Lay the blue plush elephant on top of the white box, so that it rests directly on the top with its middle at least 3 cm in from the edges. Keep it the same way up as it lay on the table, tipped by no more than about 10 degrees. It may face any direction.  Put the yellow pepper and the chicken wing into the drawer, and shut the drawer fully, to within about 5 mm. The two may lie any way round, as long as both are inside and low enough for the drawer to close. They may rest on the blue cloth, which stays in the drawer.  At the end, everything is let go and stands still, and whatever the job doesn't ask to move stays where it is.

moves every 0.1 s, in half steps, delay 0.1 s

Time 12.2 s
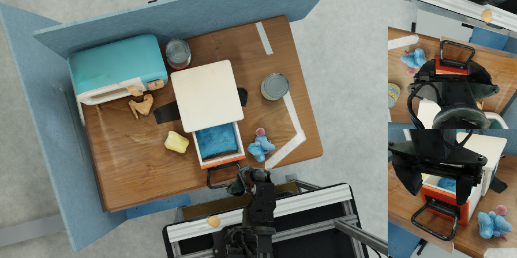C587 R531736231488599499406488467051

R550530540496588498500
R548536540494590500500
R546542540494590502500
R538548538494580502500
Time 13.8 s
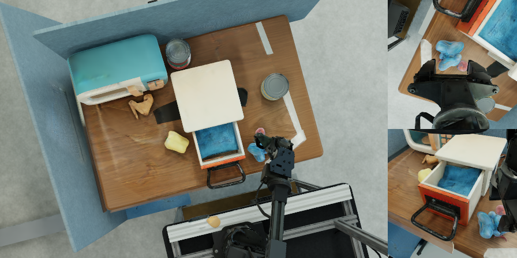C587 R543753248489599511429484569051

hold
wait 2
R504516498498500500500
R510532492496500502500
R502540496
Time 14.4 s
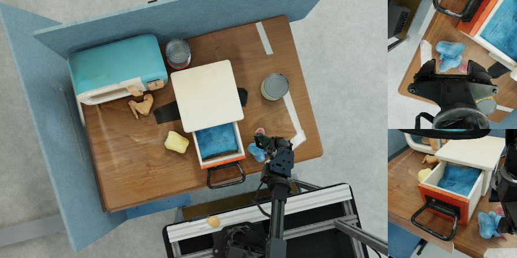C587 R543756247489599510431485570051

R498538500498498500500
R494534504
R494530504500496498500
R498522506502496498500
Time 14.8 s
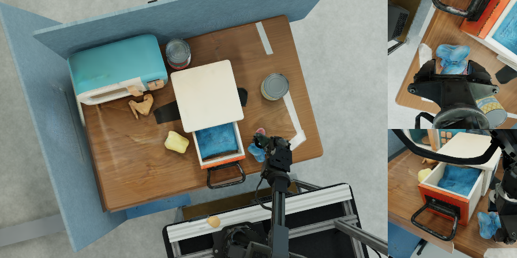C587 R544763248489599511432485571051

R498516506
R498508502502498500460
R498502502502498500460
R500502500500498500460
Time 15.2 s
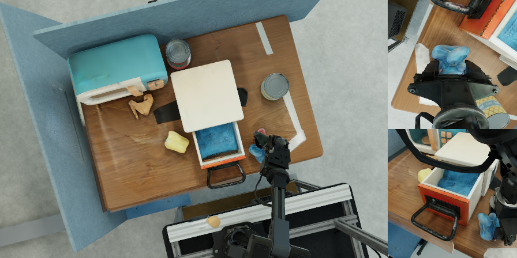C587 R544765249489599512432484571040

R500500500500498500461
R500500500500498500461
hold
hold
hold
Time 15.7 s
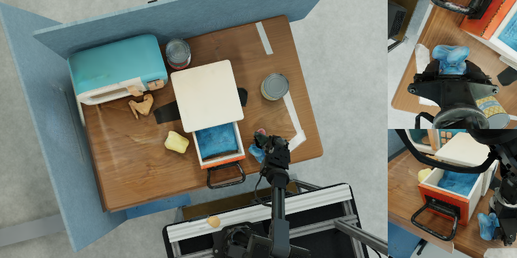C587 R544765249489599512431484571039

hold
R505468518508500496490
R512436536516500493490
R512410544514506495490
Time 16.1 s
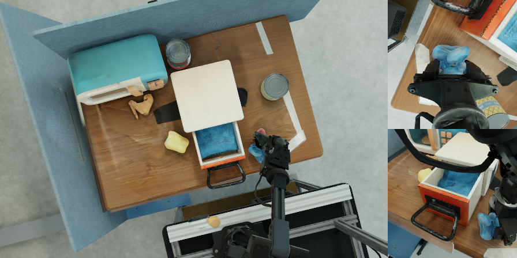C587 R544763250489599513431483570039

R510394550512512497490
R500388548506530500490
R492384546500542502490
R464406550496546504490
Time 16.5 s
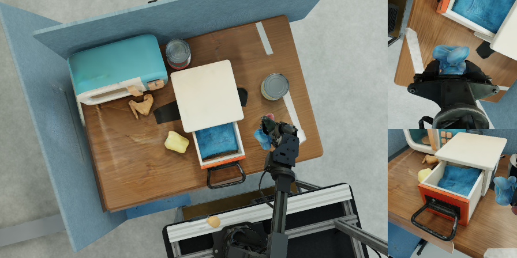C587 R544744258491598518443480580039

R442430555492550506490
R408458556492550506490
R388476559496552504490
R384494547496544502490
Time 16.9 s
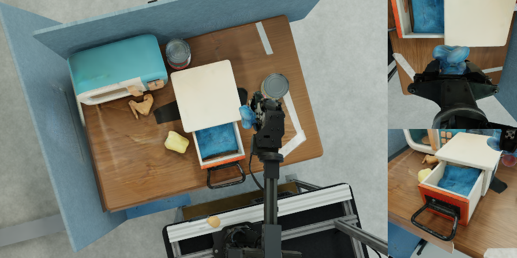C587 R527730271491598518485481597039

R392504539496538500490
R415516526498528500490
R433518521504520500490
R460518510502512500490
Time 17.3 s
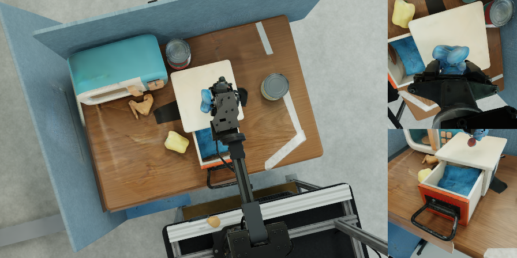C587 R509733276493598517508484598039

R480518503502506500490
R496510502
hold
hold
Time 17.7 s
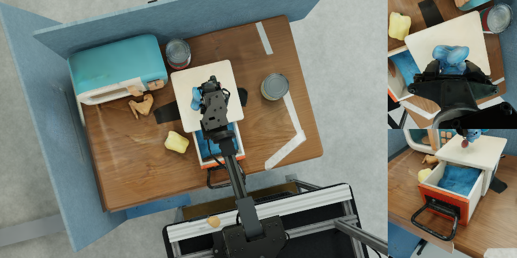C587 R506735277492598519509482598039

hold
R500512496496504498490
R496524492492508498490
R496526496494504500490
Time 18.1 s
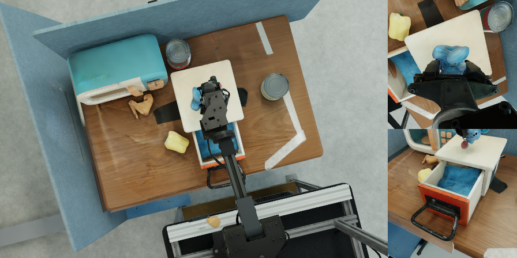C587 R506736277493598517512483598039

R498518502
R498508502502500500514
R500500502502500500513
R500498500500500500511
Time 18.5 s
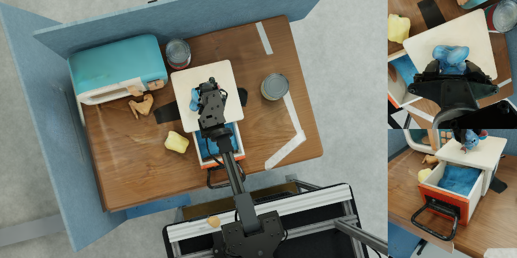C587 R505739277493598516513485598044

hold
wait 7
R502468500506500502500
R502436498510500504500
R501430486506500502500
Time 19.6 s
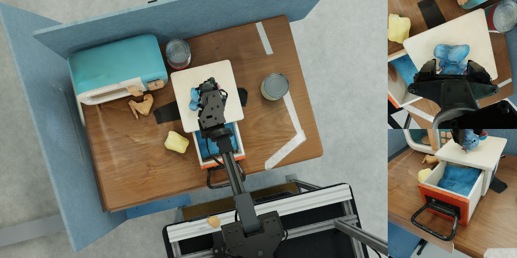C587 R505736276493598517513484598050

R499428478
R488450464496502496500
R482464453490506490500
R450502448483510483500
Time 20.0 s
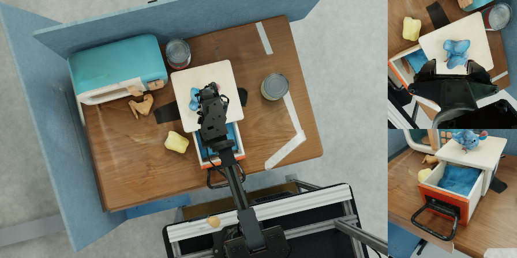C587 R504726269496599514516487598050

R426536449479516479500
R409564442477518473500
R409588438475522467500
R436600451479520471500
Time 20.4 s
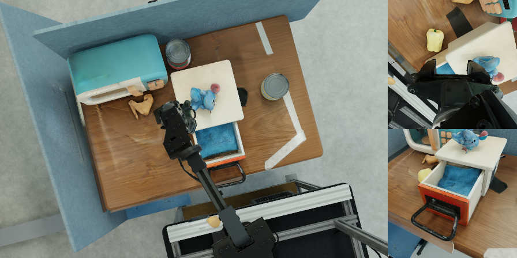C587 R488736258514599498532498595050

R464606464483516475500
R491586482489514480500
R504570492493510488500
R512544503500506496500
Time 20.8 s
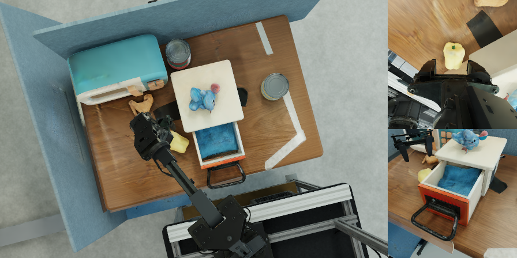C587 R482753254525596488541501591050

R516528509502506498500
R510512508
R508506504
R506504502
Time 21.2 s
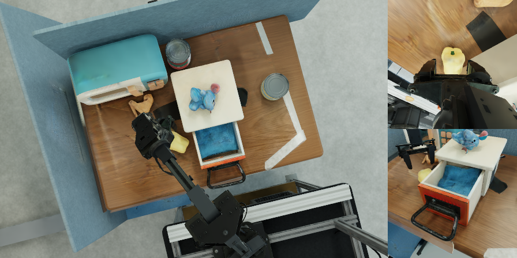C587 R483756254525596488542500591050

R506502502
R504502504
R504502502
R504502502
R504502502
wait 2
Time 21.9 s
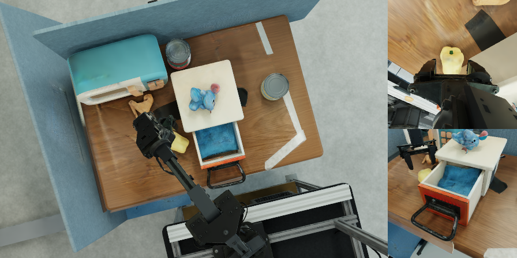C587 R483756254526596488542500591050

hold
R506516494498498500500
R511532487496498498500
R511538487
R510536494500500500500
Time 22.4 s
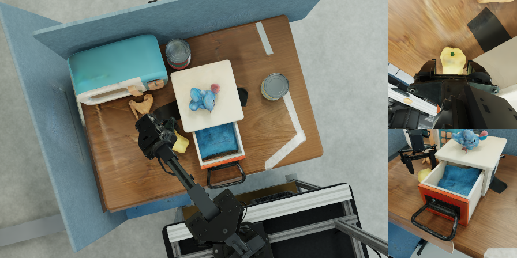C587 R484760253526596487542500591050

R506526500
R506518502502500502500
R502510502502500502460
R502504500500500500460
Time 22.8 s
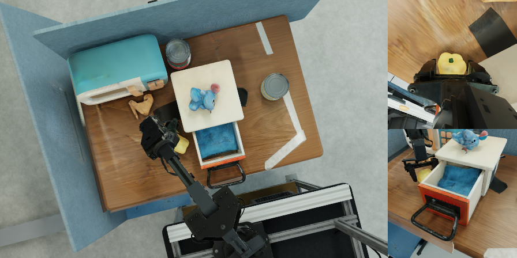C587 R485765253525596489542500591046

R500500498500500500460
R500502500500500500460
R500500500500500500460
hold
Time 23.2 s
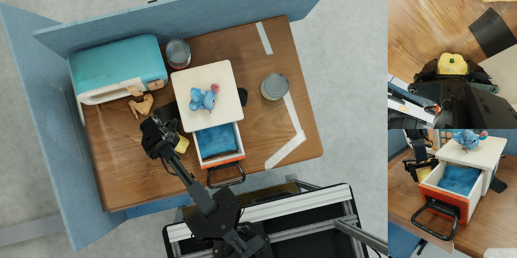C587 R485765253525596489542500591046

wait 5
R486470507504498506490
R474442511506496510490
R464424506505476516490
R462410502503460522490
R462408492499438526490
R457408484497422530490
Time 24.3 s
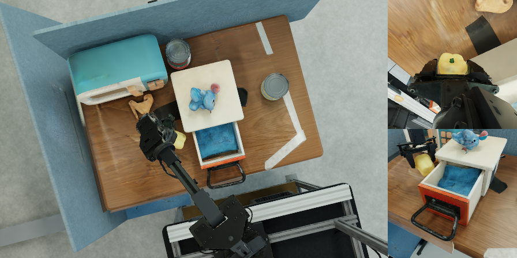C587 R482751255517598495518502598046

R471418481499424528490
R487432479501430526490
R511442481503438524490
R527446483507442520490
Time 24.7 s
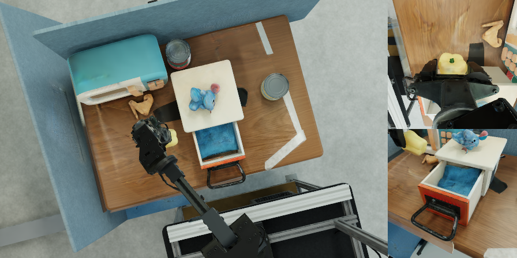C587 R479737251502600500465501594046

R543456484511438522490
R553462484513432523490
R563476485517428523490
R566486487521424523490
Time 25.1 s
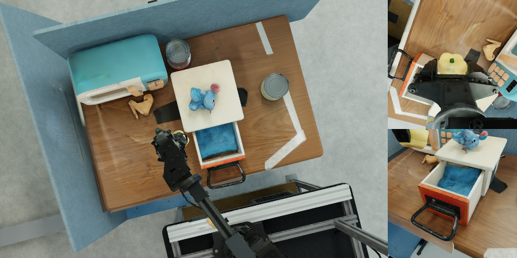C587 R489732248487599506424486563046

R566502489523430521490
R566512493525436521490
R560524497527442519490
R554530502529448517490
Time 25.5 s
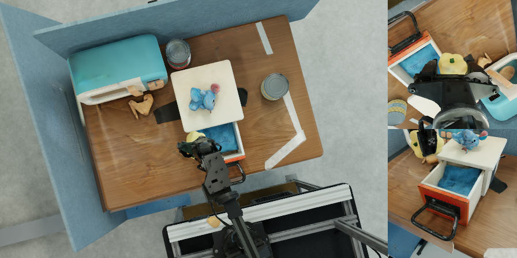C587 R501735247472595510406470519046

R546528506527458513490
R542524510526466511490
R528518509518478507490
R518516505508490504490
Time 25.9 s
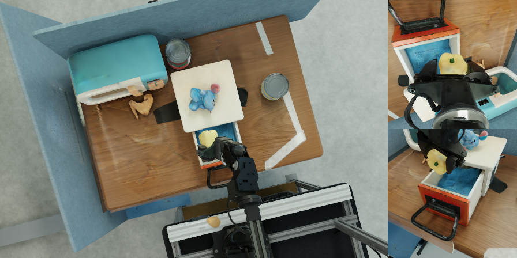C587 R511741248461590517409463482046

R504506504504494504490
hold
hold
hold
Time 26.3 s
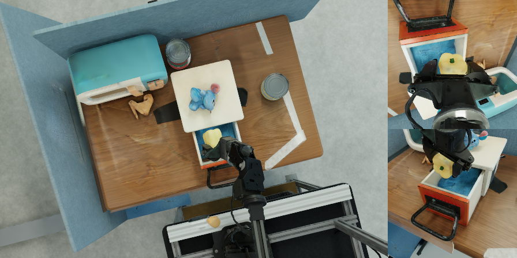C587 R512742249459590518409463480046

hold
hold
hold
hold
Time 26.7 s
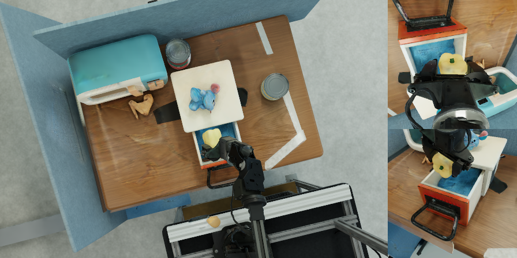C587 R511742249459589518410463479046

R496512496490494498490
R494526492480490495490
R495542488480490495490
R497548488486492497490
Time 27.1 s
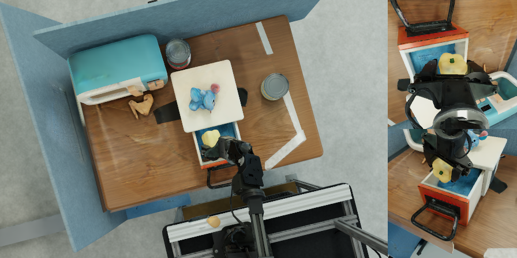C587 R511746248459591509410461481046

R500544492494496498490
R500536498500498498490
R498524500502498500490
R498516502504500500490
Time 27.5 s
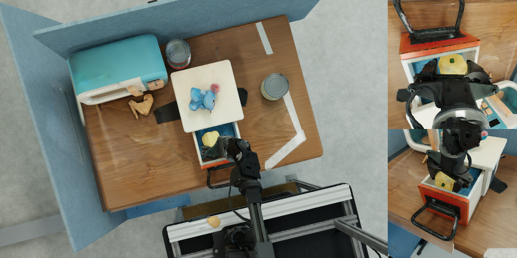C587 R512753248460592507410463479046

R498508502502500500514
R498502498500498500506
R498500498500498500505
hold
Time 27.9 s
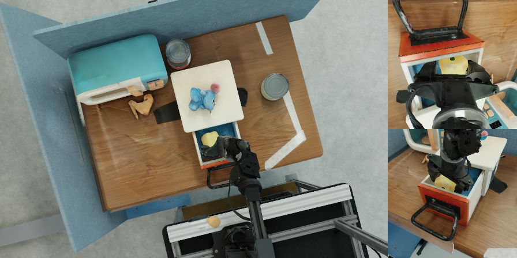C587 R512754248461592508410463479050

hold
hold
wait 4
R500482506502500500500
R499464512506500500500
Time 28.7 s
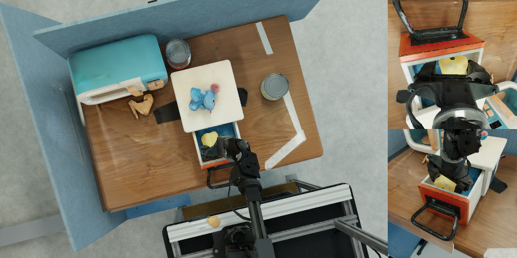C587 R512754248461592508410463479050

R496470504
R494474500
R486482501502500500500
R482484505504502500500
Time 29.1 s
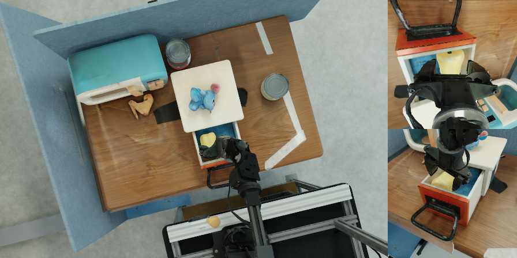C587 R510750248460591509410462478050

R486484499502500498500
R490484492498498498500
R490468506502500500500
R489454521508500500500
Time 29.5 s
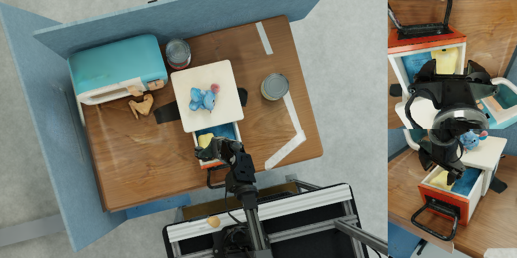C587 R507747247459591509410462478050

R467448533512500495500
R448450536510502492500
R416462544513500485460
R398476552519502481460
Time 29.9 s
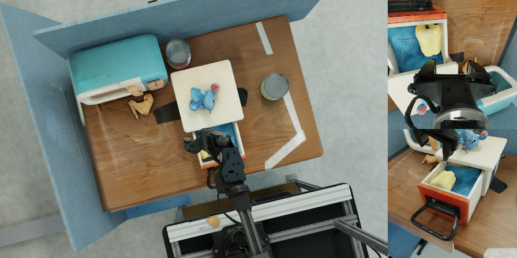C587 R500737254463591516408467478044

R390508557521500477469
R392532559523498475488
R404558556523498477500
R414572554525500481500
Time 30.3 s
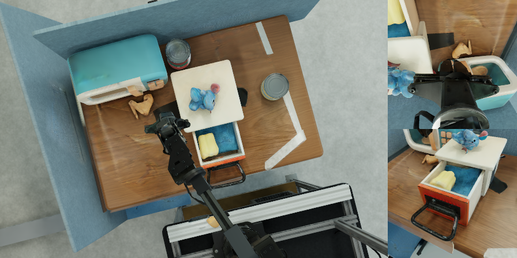C587 R478741267480592533404488476003

R434572547523502485500
R446566540520500489500
R461552532512500493500
R473540525506500498500
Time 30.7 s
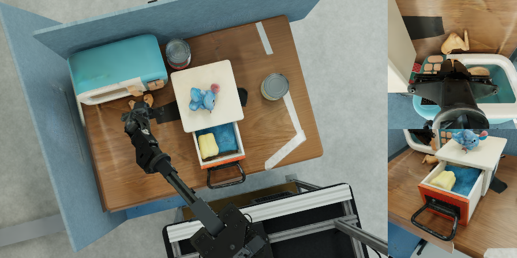C587 R467753275488589544403499476003

R489524523504502500500
R503514522
R505502516
R502500508
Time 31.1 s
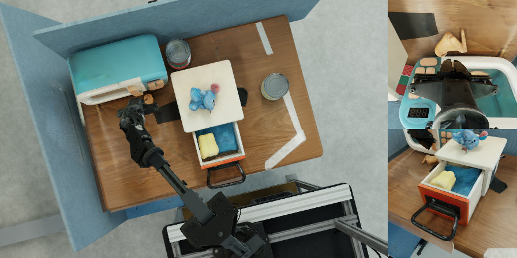C587 R465757277488589545403500476003

R500498506
R500500506
R500498506
R498498506
R498498504
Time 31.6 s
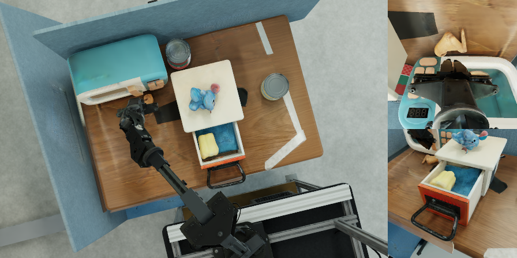C587 R465757277488588545403500475003

hold
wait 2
R500516504
R502532506498502498500
R508540498
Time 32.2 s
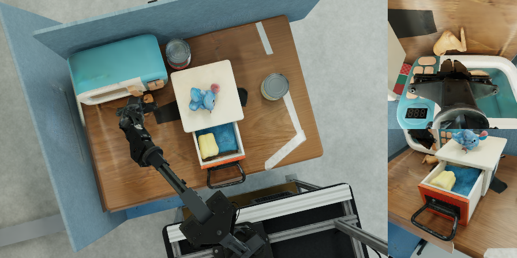C587 R464759278488588546403500475003

R514540489496500496500
R511516479498498498500
R505504468500498500500
R502496464
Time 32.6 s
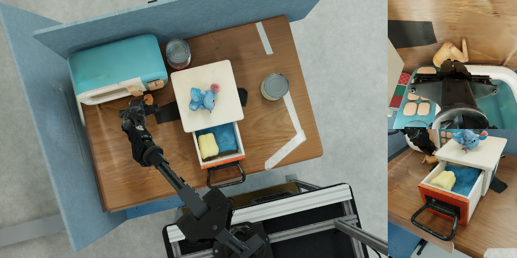C587 R466763276488588546403500476003

R508500462
R506500462
R504498462500498500500
R503488472
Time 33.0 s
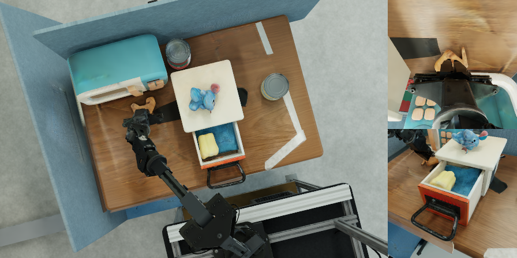C587 R468765270489588546403500477003

R501476482504500502500
R502466498
R504462510500502502500
R506468510
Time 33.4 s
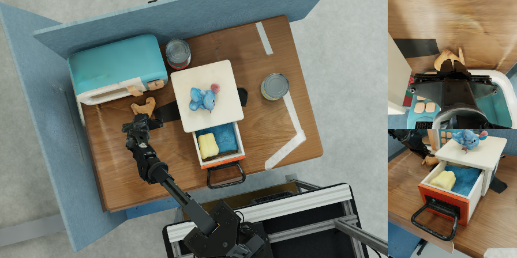C587 R468760268487587547403499476003

R504476504498502498500
R502486500
R502492498
R500494498
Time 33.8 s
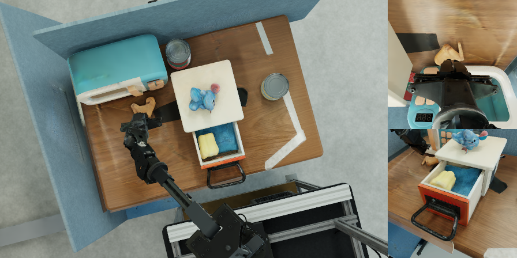C587 R467757268488588547403499476003

R502496498
R502496498
R502496498
hold
hold
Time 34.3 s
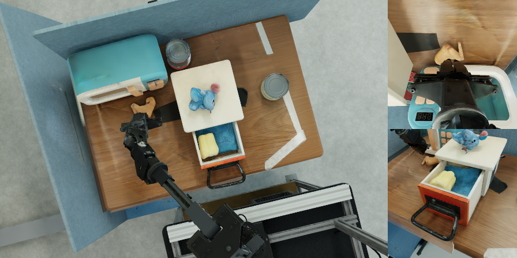C587 R467757268488588546403499476003

hold
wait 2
R491506516
R483512535
R492518546
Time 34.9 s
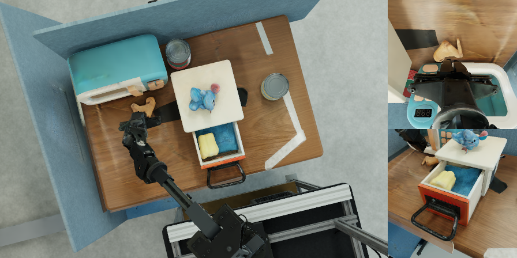C587 R466755270487587547403498476003

R506530544496502496500
R508532536
R503532528500498498500
R504538508498498498500
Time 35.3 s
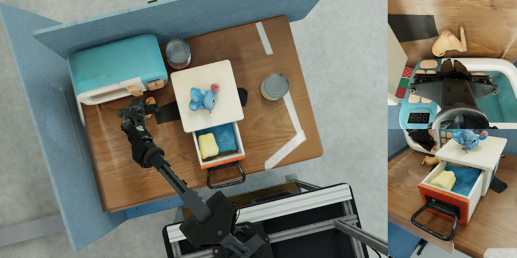C587 R466760278489588546403500476003

R510542498496502498500
R505526484498502500500
R499510476502498502500
R503506468
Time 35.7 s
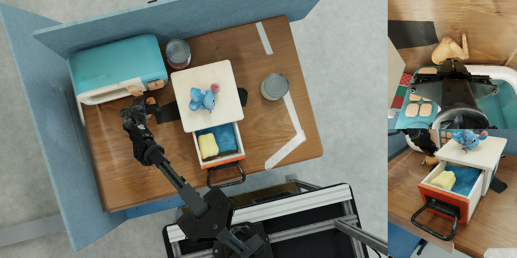C587 R467764277488588546403499476002

R509506466
R509504466
R505502468502498500500
R501492476
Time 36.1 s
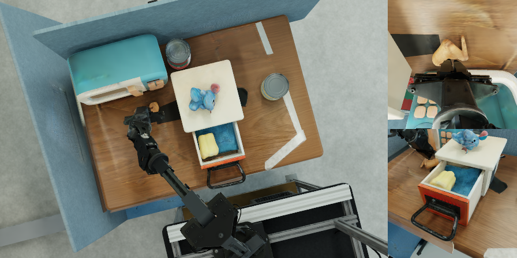C587 R469763272488588546403499477002

R499486482502500500500
R502478496
R502468510
R502474510
